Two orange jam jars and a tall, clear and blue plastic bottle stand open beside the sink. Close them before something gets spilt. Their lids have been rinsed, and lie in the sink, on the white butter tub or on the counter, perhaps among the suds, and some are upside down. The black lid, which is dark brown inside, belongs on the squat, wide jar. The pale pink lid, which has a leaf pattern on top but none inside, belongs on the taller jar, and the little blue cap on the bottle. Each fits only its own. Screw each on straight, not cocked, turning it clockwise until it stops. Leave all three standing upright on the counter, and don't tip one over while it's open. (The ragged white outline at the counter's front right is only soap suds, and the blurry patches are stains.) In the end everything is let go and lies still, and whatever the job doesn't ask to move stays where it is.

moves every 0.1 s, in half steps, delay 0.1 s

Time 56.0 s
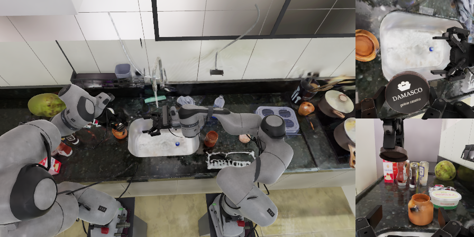C558 R444753391401515497497499600088e607709353 L423736378541591505591458504070e397622268

R429592518494506496500e422560532 L450586501492502540490
R429592516494506496500 L450586503492502540490
R435592514494504496500 L450582503492502538490
R452580507492504496500 L464566500492502528490
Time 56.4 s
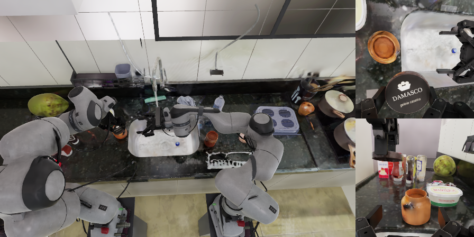C558 R433762395401517498497497600088e596714358 L416747379522598504597478505070e401621274

R460576504492504496500 L468558498493502524490
R468572502492504496500 L470552498493504522490
R472570500492504496500 L472548498495504522490
R474570497492504496500 L476544497495502520490
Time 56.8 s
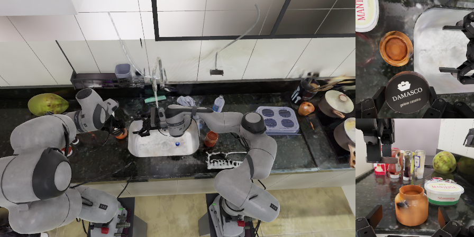C558 R428766397402518498498497600088e589716360 L412752380513599503599487505070e403621279

R476566493492504496500 L480540497493502518490
R481564489492504496500 L482536495493502514490
R483564487492504496500e472524502 L482534495493504514490
R485564487492504496500e472522502 L482532497493504512490
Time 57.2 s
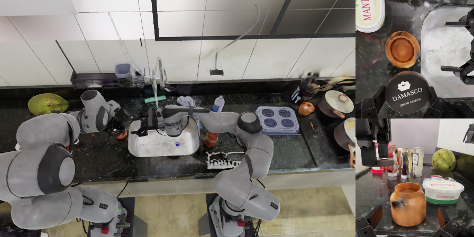C558 R425769399402519499498498600088e585717361 L410756380506600503600493505070e405621282

R485562487494504496500 L482532497493502512490
R487554489494502496500 L484530497495502512490
R489548487494502496500 L488526495495502510490
R495544486492502498500 L492522496494504508490
